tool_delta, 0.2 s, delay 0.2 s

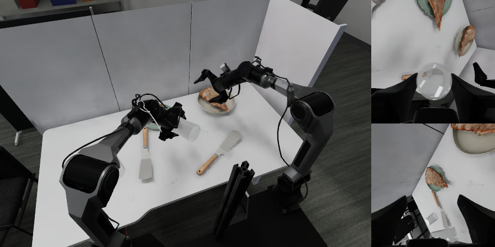R 81 584 708, -65 68 35, 61 73 -30, 99. L -27 616 535, 41 81 41, 43 -57 70, 61. Camera 822, 0 75 66, 100 0 0

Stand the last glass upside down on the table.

R560529533488514476501 L500490529514510521495
